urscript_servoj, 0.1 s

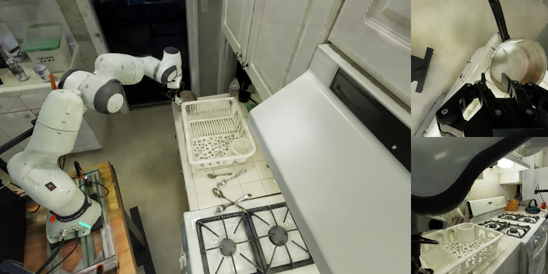R joints 30 44 6 -78 3 130 102, 617 456 120, 2 18 -98, 93 35 8, 33. Camera 328 -537 966, 28 57 -77, 90 -44 0
servoj([0.5278, 0.7761, 0.0989, -1.3693, 0.0514, 2.2619, 1.7790])
rq_move(154)

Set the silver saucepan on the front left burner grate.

servoj([0.5354, 0.7929, 0.0889, -1.3308, 0.0428, 2.2168, 1.7984])
rq_move(152)
